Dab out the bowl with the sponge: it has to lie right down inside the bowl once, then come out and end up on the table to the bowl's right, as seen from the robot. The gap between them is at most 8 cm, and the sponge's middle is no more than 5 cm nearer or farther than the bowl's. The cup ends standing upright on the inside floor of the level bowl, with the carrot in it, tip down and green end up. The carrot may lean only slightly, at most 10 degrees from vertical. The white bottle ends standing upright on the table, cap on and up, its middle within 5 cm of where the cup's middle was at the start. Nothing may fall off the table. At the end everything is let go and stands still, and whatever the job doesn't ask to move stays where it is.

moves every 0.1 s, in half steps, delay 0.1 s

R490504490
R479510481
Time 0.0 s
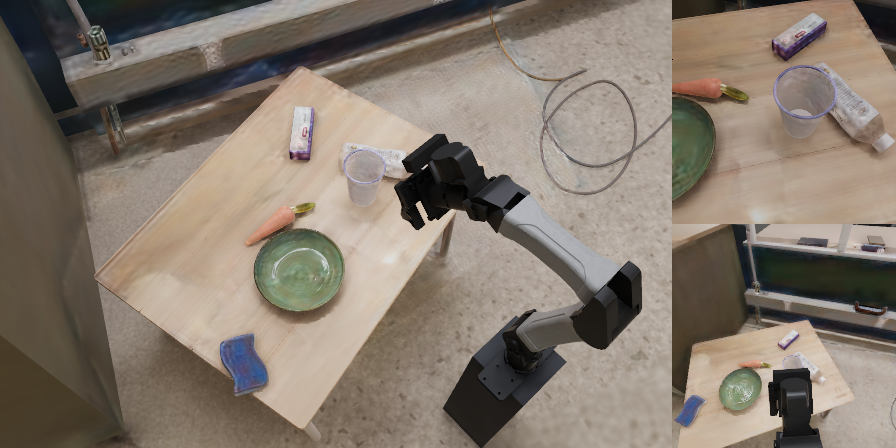C560 R540778420450567555575501567073

R449524457500504500500
R428538438498508501500
R410558422497514500500
R407580419493522495500
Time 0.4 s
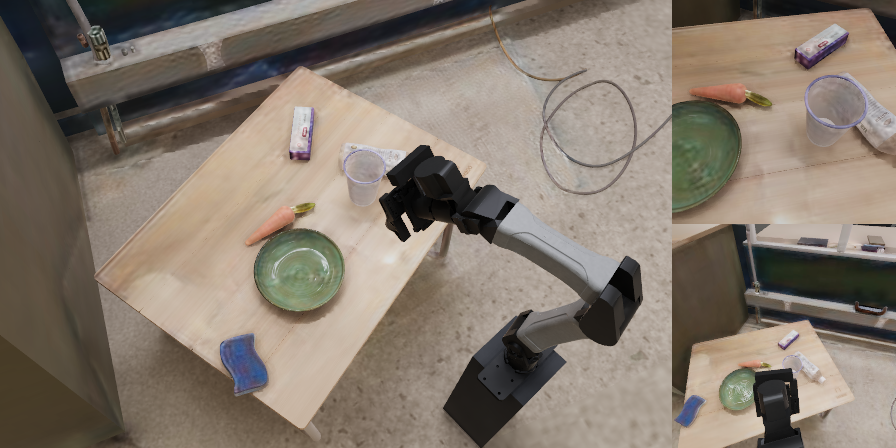C560 R530777411446564554571501570073

R402592425492528491500
R400598429494532487500
R400590429497532490500
R395566429502528496500
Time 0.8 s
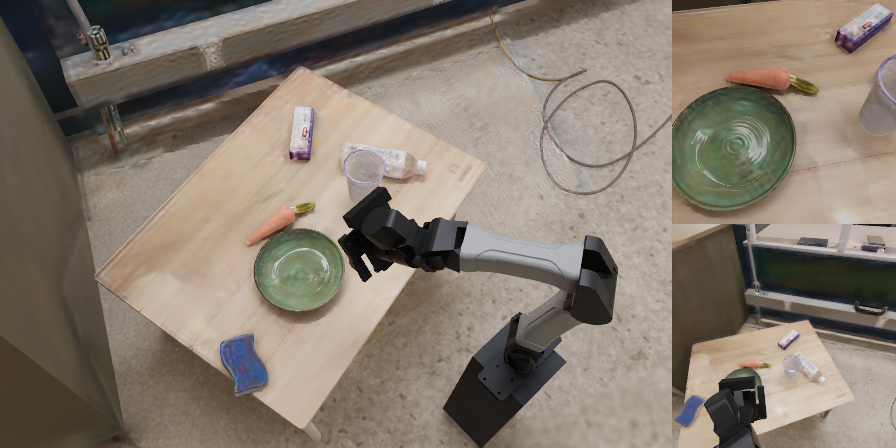C560 R512789395451568554573499568073

R393552427504526502500
R394552424503522503500
R400562419503520500500
R406570417502518499500
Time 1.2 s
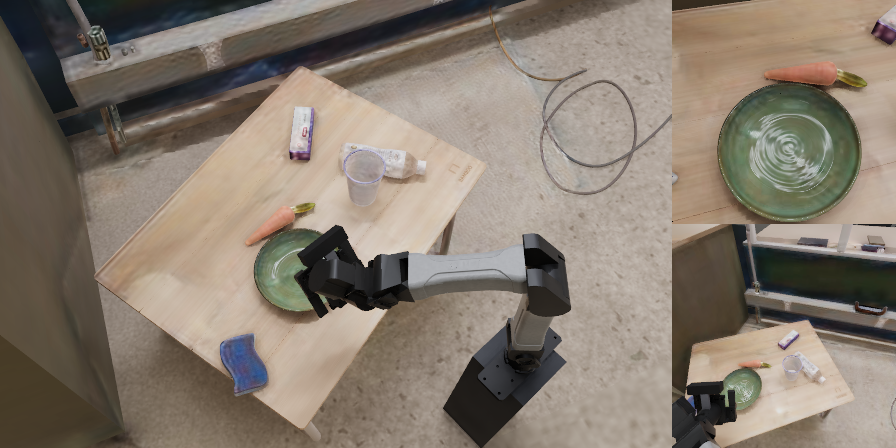C560 R492795381452567557577499564073

R410576413502516496500
R416578414502514493500
R419582414502512493500
R422586414504512492500
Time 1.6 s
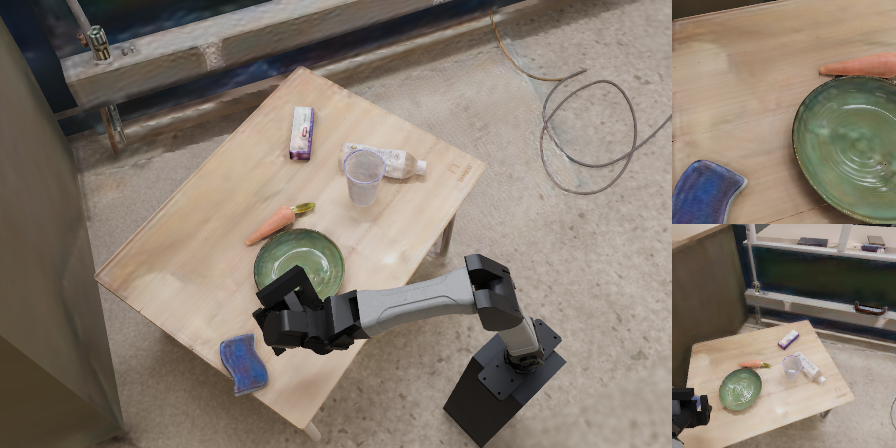C560 R470803362450564558578504562073

R431588422505510491500
R440590430505510491500
R466588458507508486500
R483584480506508485500
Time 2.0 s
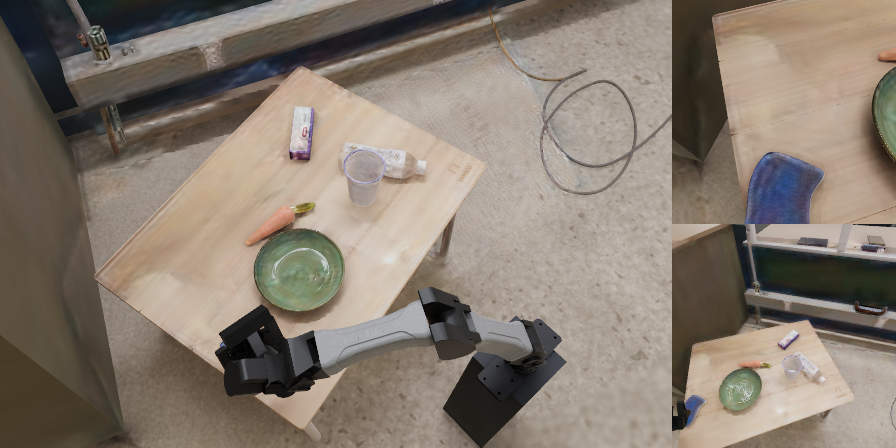C560 R455809349448562559579508561073

R502580509506508482500
R509576524506508482500
R516566526506506482500
R518558524506506485500
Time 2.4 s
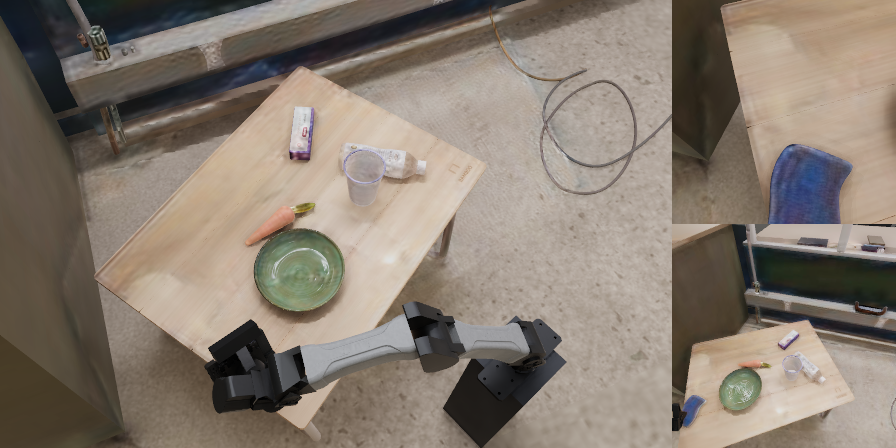C560 R452814346449562559579507561073

R518552522506506485500
R518552519506506485500
R518552519506506485500
R518552519506506485500
